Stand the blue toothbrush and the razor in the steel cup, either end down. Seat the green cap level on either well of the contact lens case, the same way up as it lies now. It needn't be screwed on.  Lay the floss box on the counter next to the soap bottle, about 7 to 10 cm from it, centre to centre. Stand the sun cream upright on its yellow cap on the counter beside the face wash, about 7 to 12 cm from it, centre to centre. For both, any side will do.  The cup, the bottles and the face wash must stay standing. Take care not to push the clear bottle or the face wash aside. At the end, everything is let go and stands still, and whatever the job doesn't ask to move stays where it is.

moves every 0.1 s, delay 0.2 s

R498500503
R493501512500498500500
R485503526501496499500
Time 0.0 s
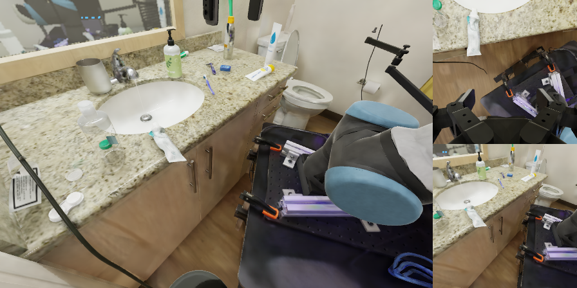C546 R512517334500600498577501564085

R477507545501493498500
R469511565501490497500
R464516586501487496500
R461523606501485496500
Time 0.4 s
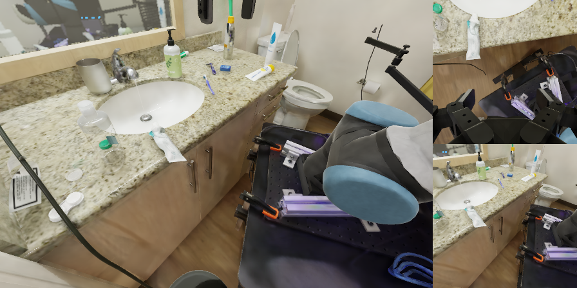C546 R507518341501600498574500567085

R462530624501483495500
R472526600501486496500
R477533611500485495500
R484541623499483494500
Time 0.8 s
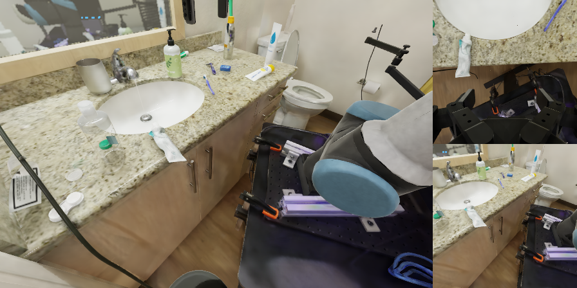C546 R498523366505600500565497576085

R490535600499487495500
R496544615499485495500
R505554627498484495500
R507545602498487496500
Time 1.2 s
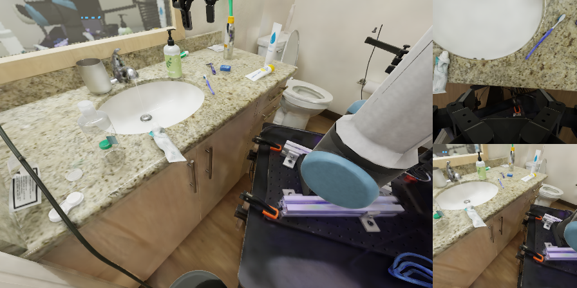C546 R493533395509600500553495584085

R516555614497485495500
R525563620496484495500
R523552596497487496500
R532560603496486495500
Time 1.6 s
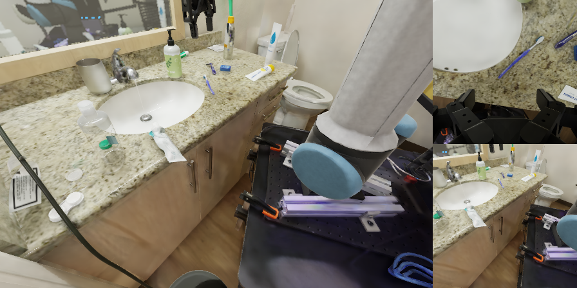C546 R495544419512599500544495590085

R539565603496486495500
R533553580496489496500
R539557581496488496500
R542558576496489497500
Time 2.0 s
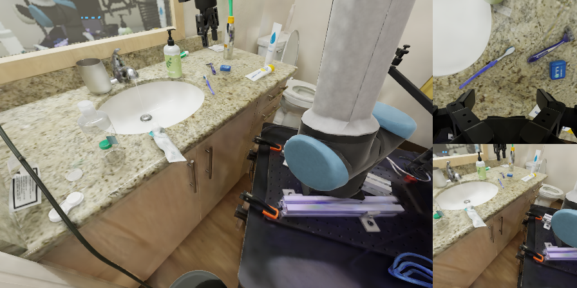C546 R503559446517599498532496595085

R544558572496489497500
R542553563496490497500
R534542548496492498500
R524529531497495498500
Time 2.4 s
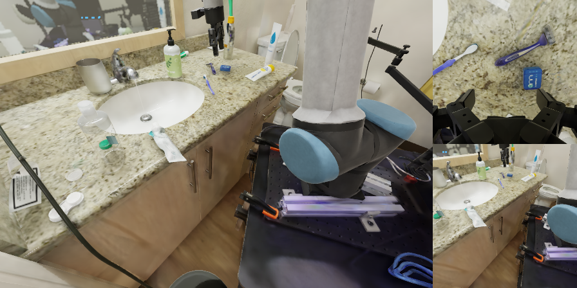C546 R511571462519598497524498597085

R515517518498497499500
R508510509
R505506504
R503504502
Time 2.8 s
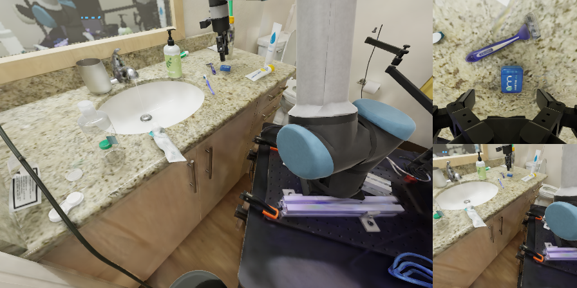C546 R516577469520598496520500598085

R502503501
R501502500
hold
hold
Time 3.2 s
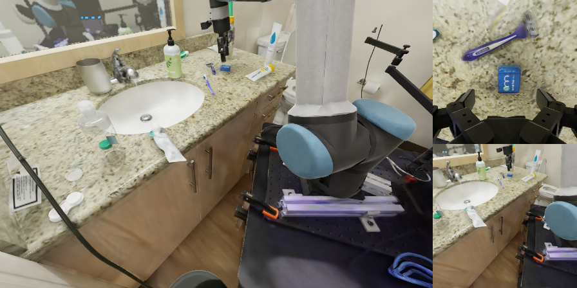C546 R517578470520598496519500598085

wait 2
R501510502
R502529505
R503539507
R503535505
R502525503
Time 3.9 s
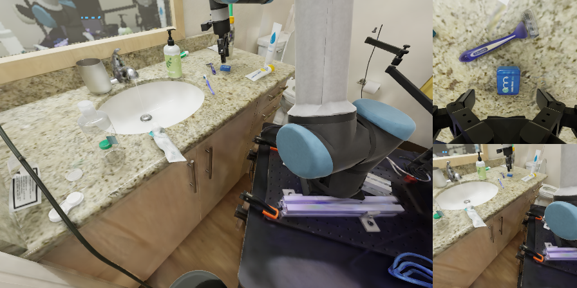C546 R517583471520598496519500598085

R501515501
R501508500
R501504500
R501502499
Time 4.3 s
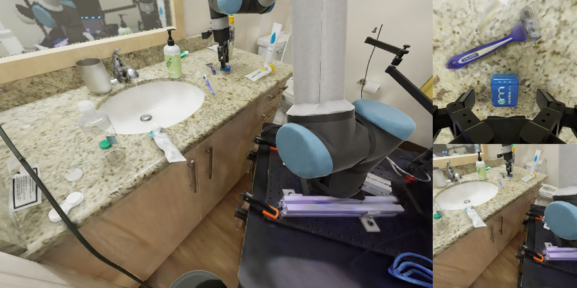C546 R518587472520598496519500598085

R500501499
hold
hold
hold
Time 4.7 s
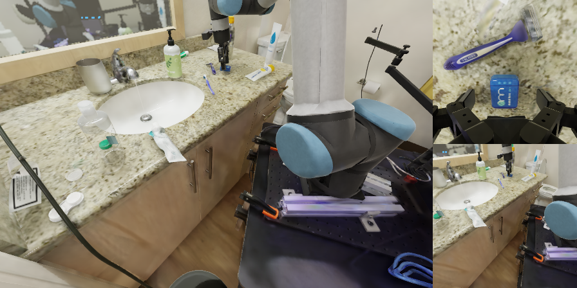C546 R518588471520598496519500598085

hold
R500500500500500500460
R500500500500500500460
R500500500500500500460
hold
R500500500500500500460
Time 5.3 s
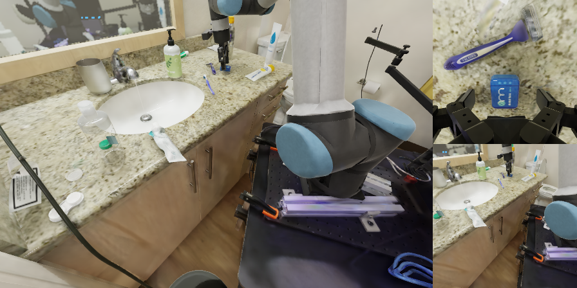C546 R518588471520598496519500598073

R500500500500500500460
R500500500500500500460
R500500500500500500460
R500500500500500500463
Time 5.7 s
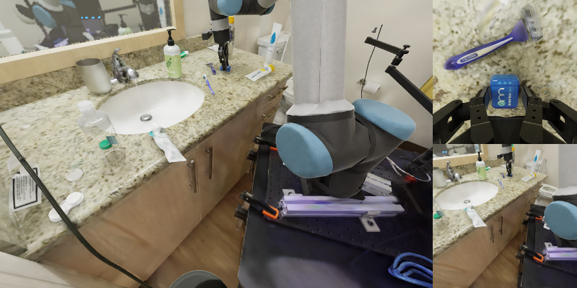C546 R518588471520598496519500598037

R500500500500500500464
R500500500500500500464
hold
hold
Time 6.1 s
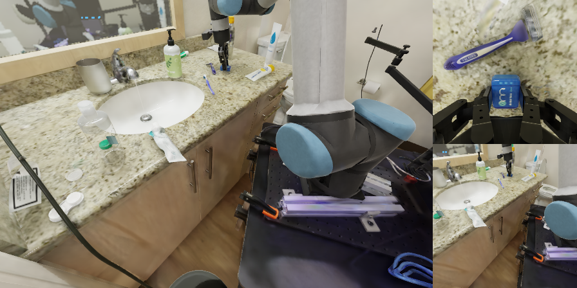C546 R518588471520598496519500598037

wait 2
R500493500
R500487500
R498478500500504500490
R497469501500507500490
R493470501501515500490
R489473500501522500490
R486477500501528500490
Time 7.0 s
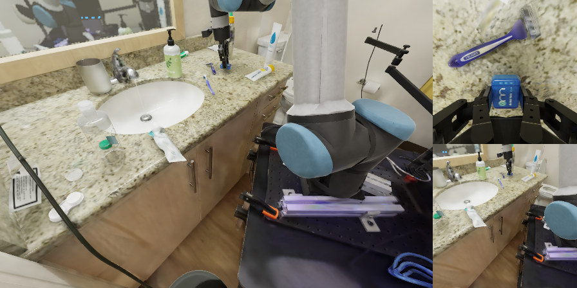C546 R517583471521598494525501597037

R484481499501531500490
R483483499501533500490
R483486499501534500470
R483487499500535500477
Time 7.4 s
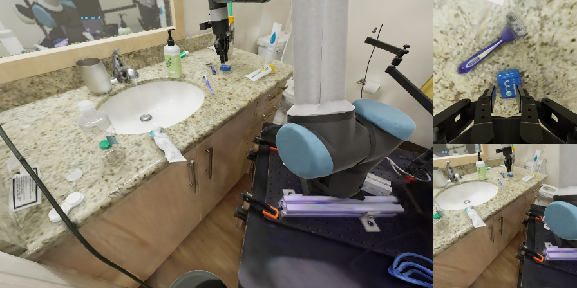C546 R514578471519598490548500588018

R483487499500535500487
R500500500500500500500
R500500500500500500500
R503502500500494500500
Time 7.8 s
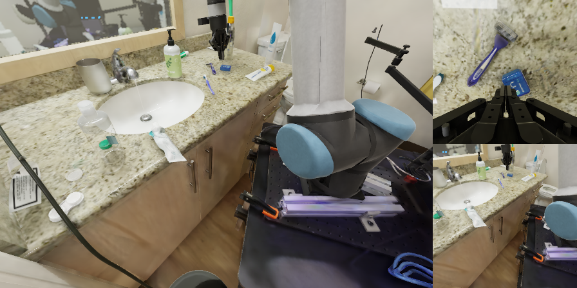C546 R511576470516598486567500575001

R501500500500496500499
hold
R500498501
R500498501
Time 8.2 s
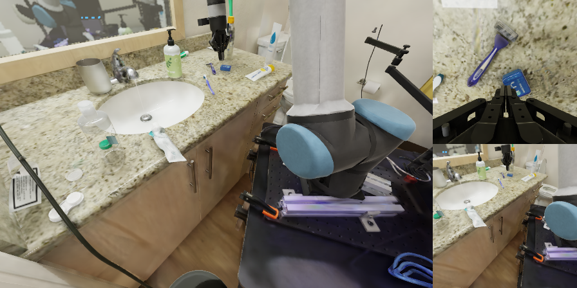C546 R512577470517598486563500577001

R500498501501500500540
R500498501501500500540
R500498501501500500540
R500498500500500500540
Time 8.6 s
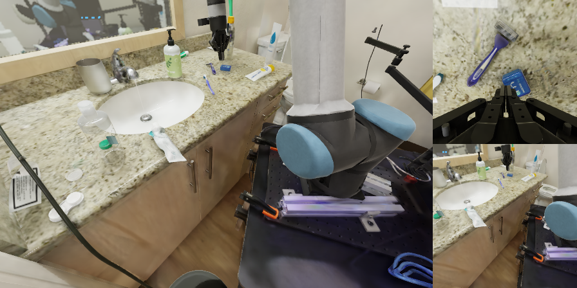C546 R512577470517598486563500578001

R500499500500500500540
R499499499500500500539
R499500500500500500525
R499500500500500500525
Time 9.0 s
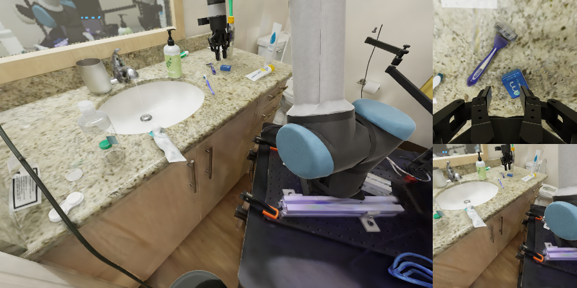C546 R512576471517598487563500578045

R500500500500500500517
hold
hold
hold
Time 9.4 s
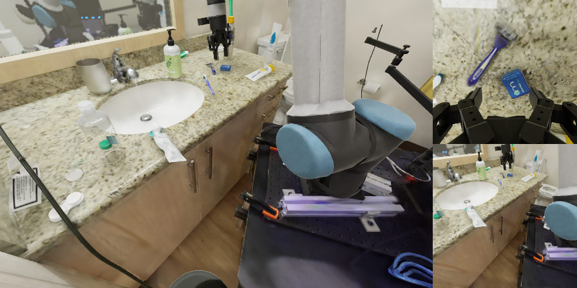C546 R512576471517598487563500578066

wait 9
R501500500500498500500
R502501501500495500500
R504502502500488500500
R506503503500482500500
R509504503500476501500
R510505504500471501500
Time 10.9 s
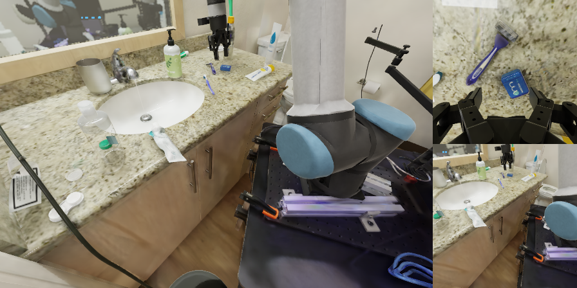C546 R513577471518598488558500581066

R511506504500469501500
R512507505500469500500
R511509504501474500500
R509511503501480500500
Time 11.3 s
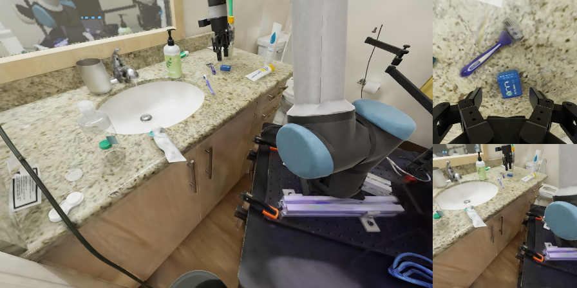C546 R515578472519598493534500594066

R507512502500485500500
R505512501500491500500
R504511500500495500500
R503511500
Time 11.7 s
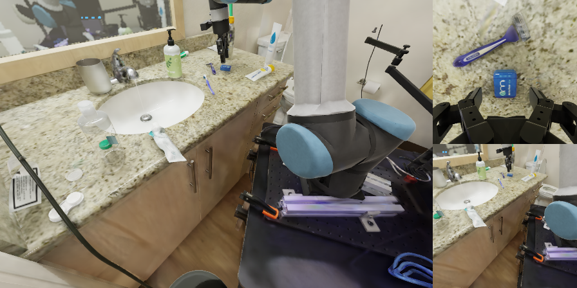C546 R517580473520598496521500598066

R502511500
R502511500
R502511499
R502511499
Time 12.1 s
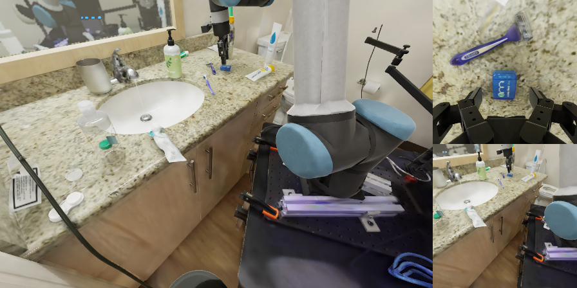C546 R517582473520598497519499598066

R502511499
R502510499
R502510499
R502509499
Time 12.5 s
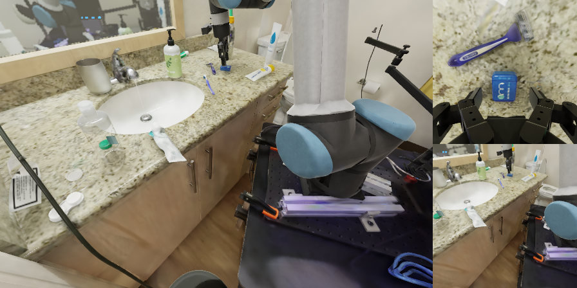C546 R517583473520598497519499598066

R502509499
R501509499
R501509500
R501509500
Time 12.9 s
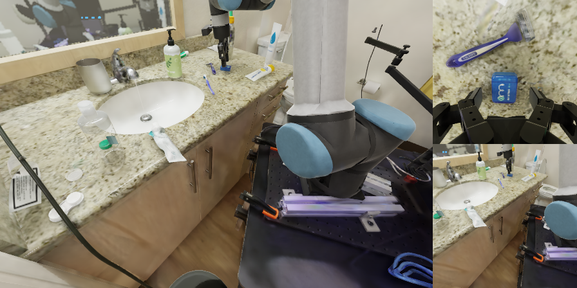C546 R517584473520598497519499598066

R501508500
R502508499
R502508499
R502508499
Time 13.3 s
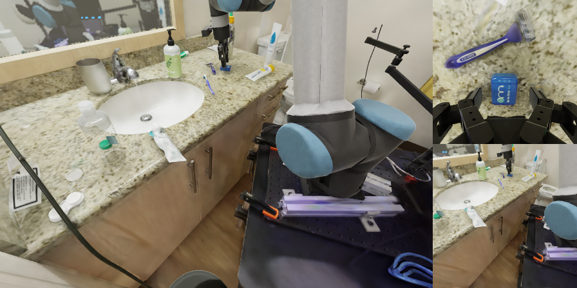C546 R517585473520598497519499598066

R502508499
R501507499
R501507499
R501506499
